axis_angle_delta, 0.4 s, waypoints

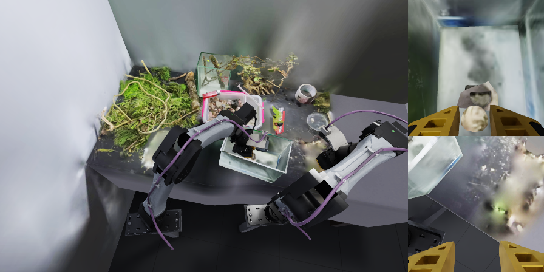R 139 -387 218, 26 9 -96, 35 -94 0, 32. L 238 -177 89, -23 -55 -80, -92 40 -1, 21. Camera -104 45 891, 47 -3 -88, -7 -100 0

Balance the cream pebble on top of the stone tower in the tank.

right gripper: 3.2
left position: -0.7 -0.5 0.2; rotation: -0.66 0.67 -0.35 1.9; gripper: 1.7
